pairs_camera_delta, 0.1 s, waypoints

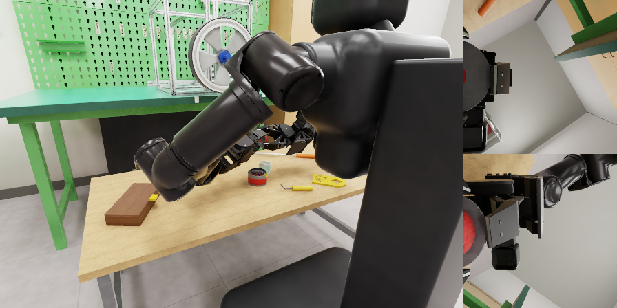R 121 -62 962, -90 14 -40, -36 -77 53, 67. L 115 -58 959, 73 -40 55, 22 -63 -75, 67. Camera 120, 0 -94 -33

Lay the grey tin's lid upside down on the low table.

R: position x=+0 y=+0 z=+0 rotation rx=+0.1 ry=+0.2 rz=-0.1 grip=-14 | L: position x=+0 y=+0 z=+0 rotation rx=+0.0 ry=-0.1 rz=+0.3 grip=+15
